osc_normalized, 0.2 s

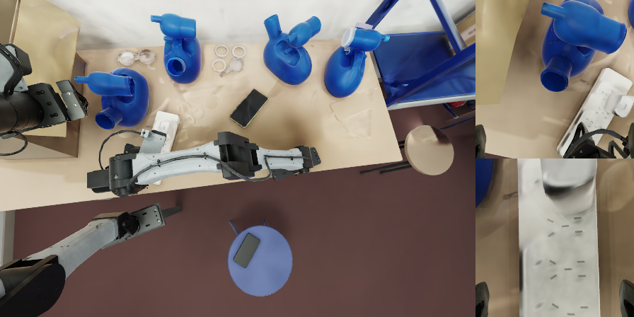R 195 156 79, 54 -9 -84, -53 -81 -25, 93. L 275 251 323, 48 -1 -88, -2 -100 1, 98. Camera -12 -6 728, 14 -15 -98, -35 -93 9

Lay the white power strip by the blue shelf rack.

[0.026, 0.011, -0.148, -0.042, 0.021, -0.010, -0.92, 0.000, 0.000, 0.000, 0.000, 0.000, 0.000, -1.00]
